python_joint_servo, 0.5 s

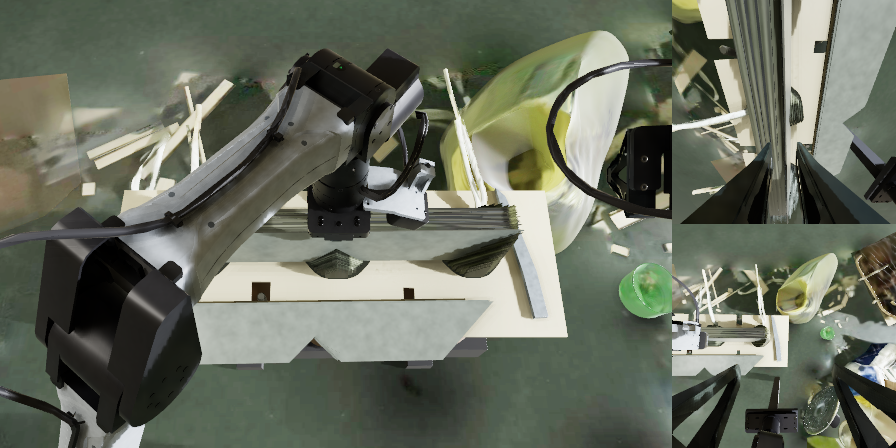R joints -12 78 99 -83 -5 -12, 282 -293 310, 48 -1 -88, 2 -100 2, 98. L joints -38 124 113 -79 0 52, 328 -6 105, -1 1 -100, -100 1 1, 27. Camera 53 2 712, 41 -1 -91, -1 -100 1
right.servo_j([-0.207, 1.357, 1.731, -1.451, -0.089, -0.207])
right.gripper.move(0.098)
left.servo_j([-0.661, 2.167, 1.964, -1.382, -0.007, 0.915])
left.gripper.move(0.027)

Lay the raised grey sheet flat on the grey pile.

left.servo_j([-0.662, 2.166, 1.891, -1.315, -0.009, 0.913])
left.gripper.move(0.026)
